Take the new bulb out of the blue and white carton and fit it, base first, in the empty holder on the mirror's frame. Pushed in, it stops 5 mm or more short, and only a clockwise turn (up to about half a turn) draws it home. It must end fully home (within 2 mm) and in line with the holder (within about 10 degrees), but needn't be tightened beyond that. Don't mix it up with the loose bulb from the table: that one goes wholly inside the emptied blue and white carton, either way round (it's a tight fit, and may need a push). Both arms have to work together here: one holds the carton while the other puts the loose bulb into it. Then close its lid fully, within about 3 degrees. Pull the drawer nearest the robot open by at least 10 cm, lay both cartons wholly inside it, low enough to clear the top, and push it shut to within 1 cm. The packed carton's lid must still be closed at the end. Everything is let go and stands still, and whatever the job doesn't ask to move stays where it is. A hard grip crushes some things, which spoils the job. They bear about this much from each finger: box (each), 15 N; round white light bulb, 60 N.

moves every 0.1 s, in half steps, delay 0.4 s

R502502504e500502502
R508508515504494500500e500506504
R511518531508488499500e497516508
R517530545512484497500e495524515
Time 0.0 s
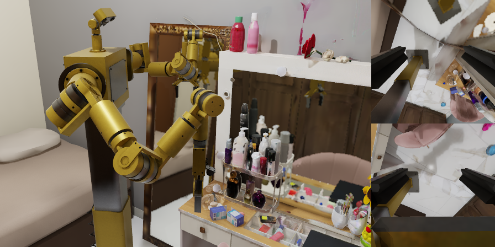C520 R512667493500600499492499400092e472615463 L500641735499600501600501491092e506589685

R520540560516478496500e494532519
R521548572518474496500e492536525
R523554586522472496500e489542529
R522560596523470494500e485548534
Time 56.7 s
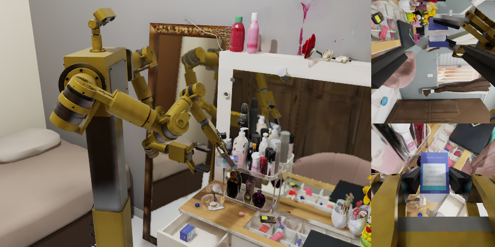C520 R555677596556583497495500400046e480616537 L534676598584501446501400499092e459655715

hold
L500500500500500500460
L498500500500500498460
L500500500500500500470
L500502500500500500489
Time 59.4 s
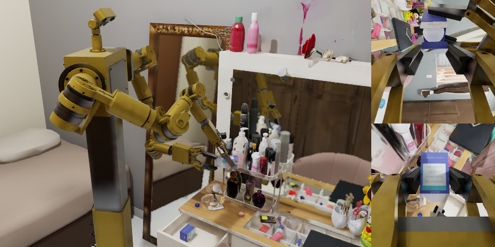C520 R555677596556583497495500400046e480616537 L536675592584500446500400500043e460653707

L501498486
L501498488e511492485
L503500488e513490487
L503498488
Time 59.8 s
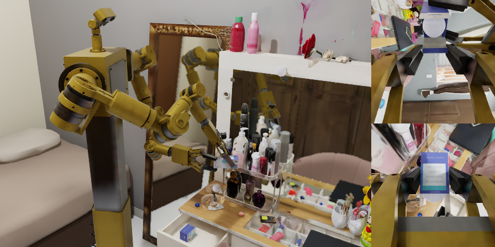C520 R555677596556583497495500400046e480616537 L536675589584500446500400500043e459652704

L503498492
L503498492
L503498492
L501498494
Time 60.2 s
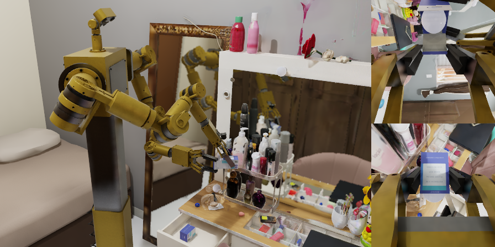C520 R555677595556583497495499400046e480616537 L537675587584500446501400500043e460650701

L502500496
L504500496
L504500496
L503498494
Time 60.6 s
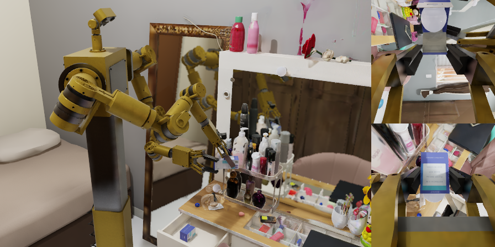C520 R555677595556583496495499400046e480615537 L537675585584500446501400501044e460650699

L504498496
L504498496e512492495
L504500496e513492493
L503498494
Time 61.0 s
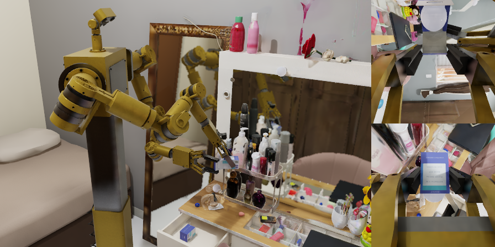C520 R555677595556583496495499400046e480615537 L538675585584500446501400500045e460649698

L504498496
L504498496
L504500496
L502500496
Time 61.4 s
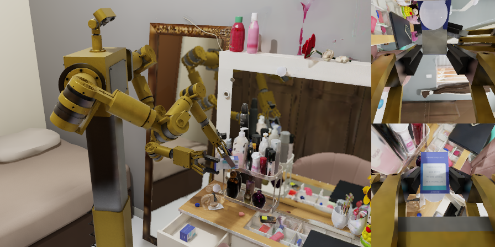C520 R555677595556583497495499400046e480615537 L538675584584500446501400500045e462648697

hold
hold
hold
hold
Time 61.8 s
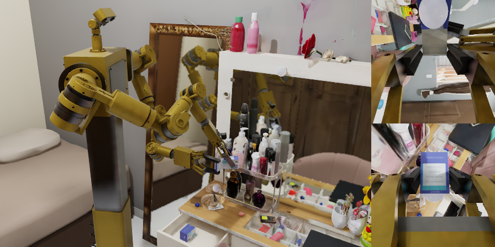C520 R555677595556583497495499400046e480615537 L539675583584500446500400500045e462648696

L500500500500500500515
L500500500500500500515
L500500500500500500511
hold
hold
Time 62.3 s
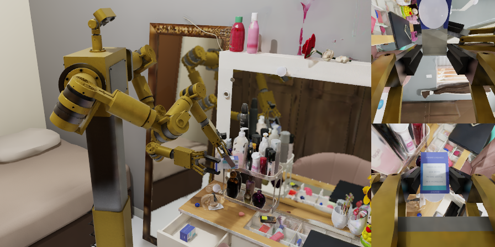C520 R555677595556583497495499400046e480615537 L539675583584500446500400500046e462648696

hold
hold
hold
hold
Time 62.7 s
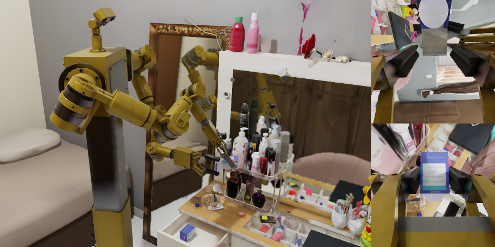C520 R555677595556583497495499400046e480615537 L539675583584500446500400500058e462648696

hold
hold
L485500508e501506512
L449500529e495516535
L425500550e493524551
L436510547e493522547
L472510523e496510524
L495506507
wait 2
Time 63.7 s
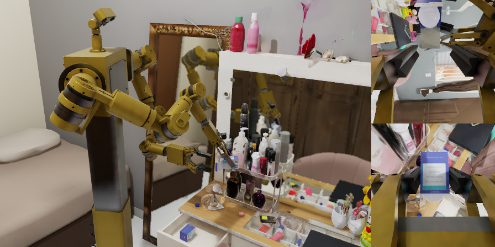C520 R555677595556583497495499400046e480615537 L529674589584499446500400501058e461650701

hold
L502492498500502500500e510496501
L501476486502506498500e534488499
L501460474503510494500e560472494
L499456470507516493500e584456492
L500470480517518492500e602440494
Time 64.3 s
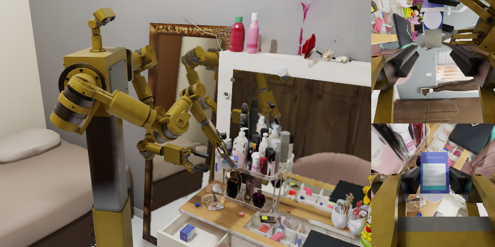C520 R555677595556583497495499400046e480615537 L526675590584500446501400500058e462651703

L510496503527516491500e608426495
L525522530537512490500e606416497
L544542562545508489500e599408502
L561552588547502489500e585410506
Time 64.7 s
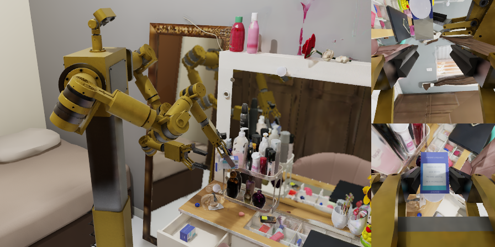C520 R555677595556583497495499400046e480615537 L525669586579502439498400495058e474644703

L571548603545496491500e567418507
L564534594537494492500e549434507
L544516562521496494500e529460505
L519502524508498497500e510484503
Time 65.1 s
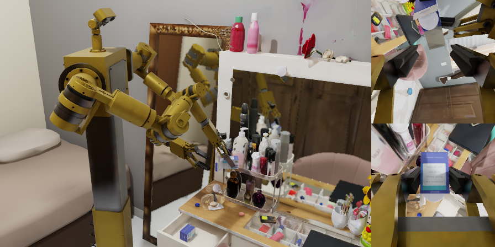C520 R555677595556583497495499400046e480615537 L530677594575516436492406468058e493629702

L505498506
hold
hold
hold
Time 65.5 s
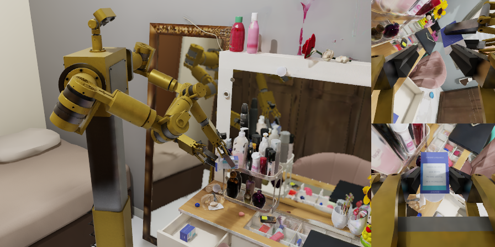C520 R555677595556583497495499400046e480615537 L540683610578526443490416447058e503617704

L494506499502502500500e500498496
L475524492508510499500e499496488
L454546484516520498500e498490476
L436566486524526496500e494486462
L425582495531532493500e491484453
L423598512537536492500e489480449
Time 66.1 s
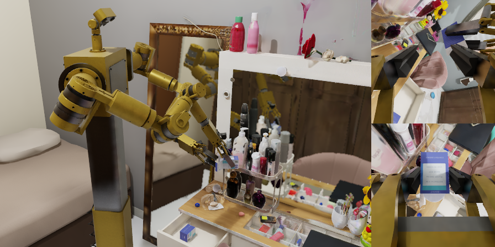C520 R555677595556583497495499400046e480615537 L539684610577527442489417446058e503616703

L437606536543538492500e489476447
L456606563547536489500e486472445
L485598588549534485500e482474445
L511586605551530483500e483476449
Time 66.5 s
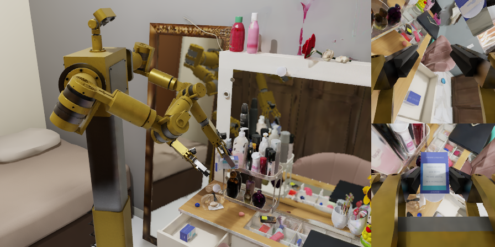C520 R555677595556583497495499400046e480615537 L526700609566537434474429434058e501614696

L540566617548526479500e483476455
L558546617546522479500e484478459
L569526610542516482500e484478465
L570506594532512483500e487482471
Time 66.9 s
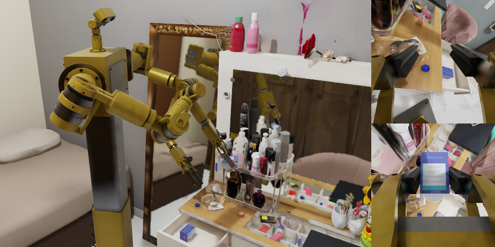C520 R555677595556583497495499400046e480615537 L518723625553556436452457423058e499609685

L559496570525508485500e490488481
L536496543515504490500e495492488
L513496513506502497500e497496494
hold
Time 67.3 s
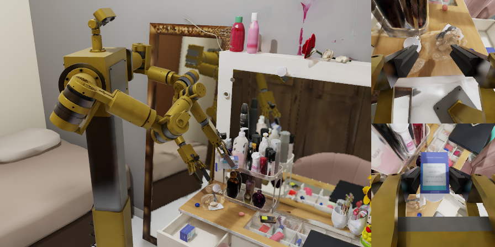C520 R555677595556583497495499400046e480615537 L530732649553568449438490422058e496605678

hold
hold
hold
R504504500e500504496
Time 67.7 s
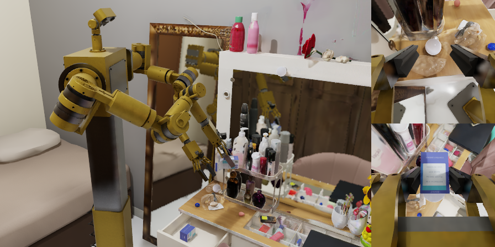C520 R555677595556583497495499400046e480615537 L536731657555569454435500424058e494603675

R516512502502498500500e500506496
R529524505502494502500e498508496
R541540504502494502500e496508500
R548552501502494502500e494510501
R554564497502492502500e494512501
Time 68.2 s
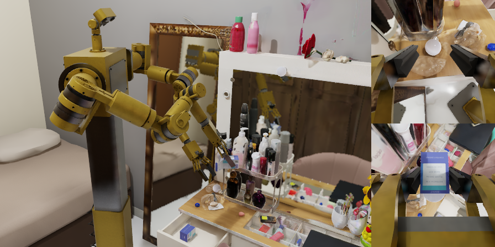C520 R556677596556583498496500400046e479616537 L536731656555570454435500424058e494603675

R555576490502490502500e494514501
R551586483502490504500e492514501
R542596476500490504500e492514503
R533602473500490502500e492514503
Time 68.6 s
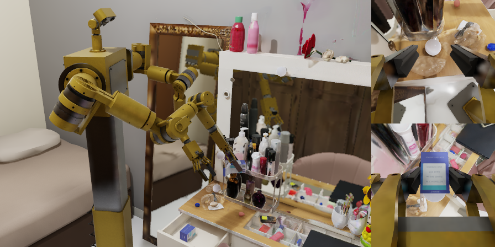C520 R565685598556583503502502400046e479617537 L536731656555570454435500424058e494603675

R521606470498490500500e492514501
R509606469498490500500e492514501
R497600470498490500500e494512499
R487592473498490502500e494512499
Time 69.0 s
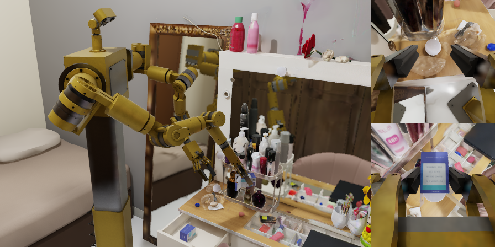C520 R577702595555583509511503401046e477620537 L536731656555570454435500424058e494603675

R483578476498490500500e494510501
R480564482500494500500e496508500
R486548481496494500500e496504504
R491528491e497502508
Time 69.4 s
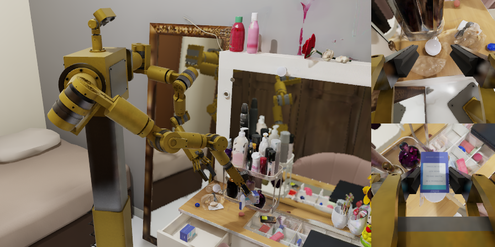C520 R580723589556582512520501402046e476622537 L536731656555570454435500424058e494603675

R490512501e498502504
R496504500
hold
hold
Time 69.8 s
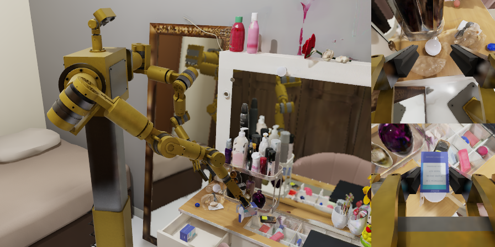C520 R577734585555582514525499403046e475624537 L536731656555570454435500424058e494603675

hold
hold
R498500500503500492500
R496502500504500483500
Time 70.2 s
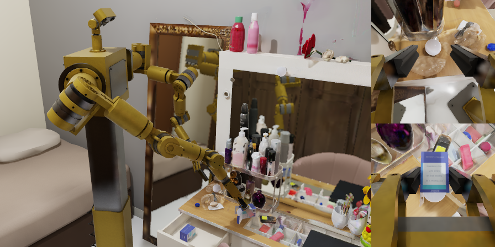C520 R576736585554583514525500403046e475624537 L536731656555570454435500424058e494603675

R487514493500496484500
R489514491499498492500
R493508495501500490500
R498502498503500486500
R492508497503500486500
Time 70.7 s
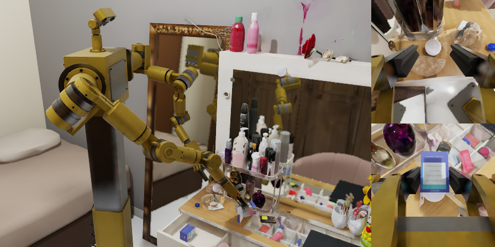C520 R576735587561578516525501403046e471631532 L536731656555570454435500424058e494603675

R493508495503500490500
R492508497503498490500
R494506497503500488500
R490508497503500490500
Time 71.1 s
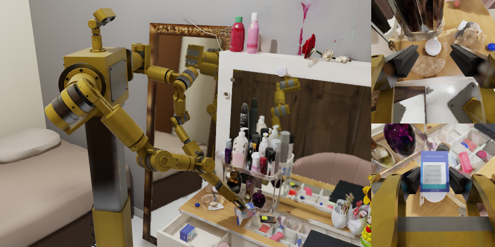C520 R576735586568572517525500403046e465638528 L536731656555570454435500424058e494603675

R492508497503500490500
R494506497503500488500
R492508497503500490500
R492508501
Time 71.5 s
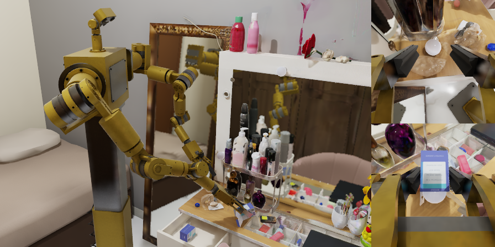C520 R575736586574565519525500403046e460644526 L536731656555570454435500424058e494603675

R494506501
hold
hold
hold
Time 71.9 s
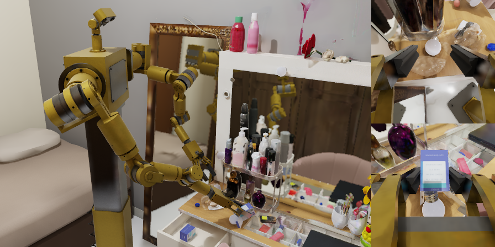C520 R574736585579558520525500403046e454647526 L536731656555570454435500424058e494603675

hold
hold
R512500501
R525498506498500502500
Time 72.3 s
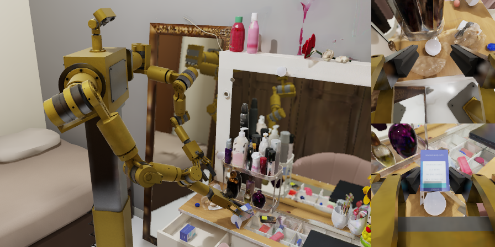C520 R574737585579558521526500403046e454647527 L536731656555570454435500424058e494603675

R529494507
R527490509
R523494508500500502500
R513484507
R506470503
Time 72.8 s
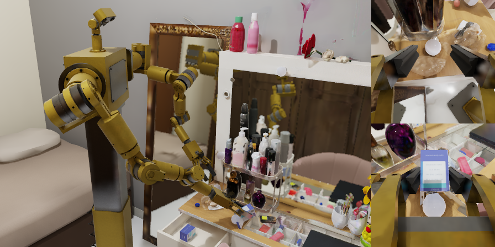C520 R576737586578559520525500403046e456645529 L536731656555570454435500424058e494603675

R502468500
R502472496
R502472498
R500472498
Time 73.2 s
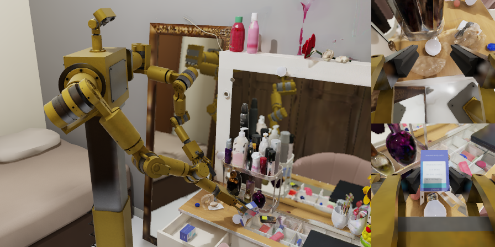C520 R580734587577560520525500403046e461641531 L536731656555570454435500424058e494603675

R500474498
R500488498
hold
hold
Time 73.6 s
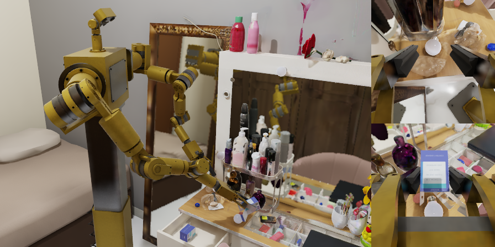C520 R580728587577560520525500403046e460643526 L536731656555570454435500424058e494603675

hold
R502494496504504502500e499502494
R501484488519512504500e499504474
R492472483533520511500e501508448
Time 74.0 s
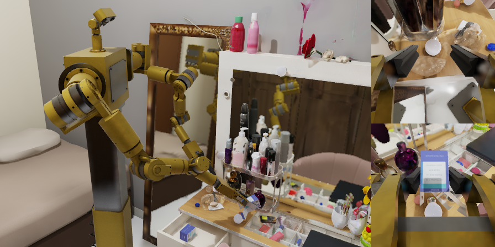C520 R580725587578560520525500403046e460644523 L536731656555570454435500424058e494603675

R472470483542524518500e501508428
R449470493547524523500e500506416
R422480502545518528500e497502412
R404488510539514530500e496498416
R406498507529508529500e495496432
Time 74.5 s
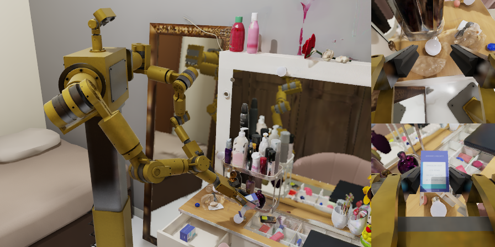C520 R578721586576561523513520403046e460645516 L536731656555570454435500424058e494603675

R438498504516502519500e498496456
R476502496505502506500e498498480
R496500498
hold
